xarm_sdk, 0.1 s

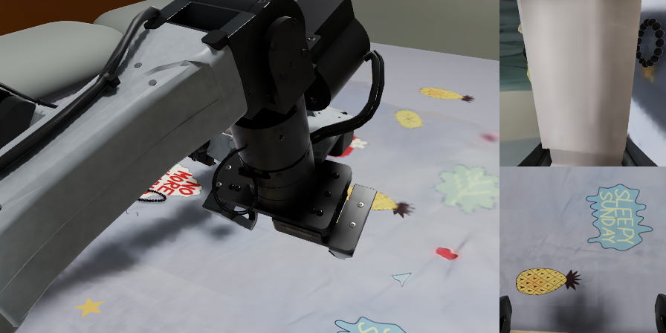R 274 -238 550, 45 3 -89, 3 -100 -2, 96. L 669 73 430, 97 -18 -19, -18 5 -98, 38. Camera -104 -396 852, 76 42 -49, 49 -87 0
right.set_servo_cartesian([273.7, -237.6, 549.7, -178.7, -26.5, 0.9])
right.set_gripper_position(834)
left.set_servo_cartesian([669.3, 73.3, 429.6, -100.8, 0.6, -100.7])
left.set_gripper_position(325)

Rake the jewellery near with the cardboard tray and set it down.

right.set_servo_cartesian([273.8, -237.4, 549.6, -178.7, -26.5, 0.9])
right.set_gripper_position(849)
left.set_servo_cartesian([667.6, 65.2, 423.9, -102.0, -0.1, -101.2])
left.set_gripper_position(0)
